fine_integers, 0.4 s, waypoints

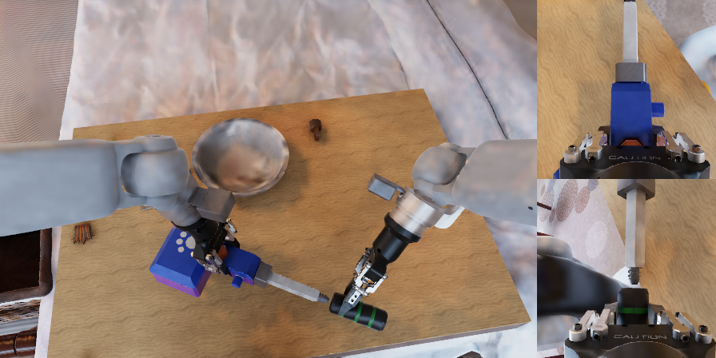R 304 -143 191, -55 51 -66, 65 -22 -72, 36. L 384 62 192, -13 -31 -94, -93 37 0, 42. Camera 86 -6 977, 53 0 -85, 0 -100 0
30394,-14263,19074,-19603,-12119,2799,3577,38413,6201,19160,15978,-23475,2741,4195

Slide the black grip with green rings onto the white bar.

30484,-14202,19011,-19624,-12112,2773,2190,38522,6369,19072,16041,-23525,2710,2782
